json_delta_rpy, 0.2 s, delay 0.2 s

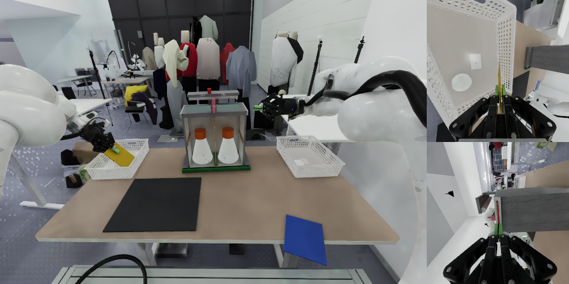R 695 -207 291, -4 100 1, 1 1 -100, 0. L 635 476 108, 2 -64 -77, 2 -77 64, 5. Camera -102 -43 547, 88 4 -47, 3 -100 -4

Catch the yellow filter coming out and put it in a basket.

{"left": {"position": {"x": 0.0, "y": 0.1, "z": -0.7}, "grip": 0.00}}
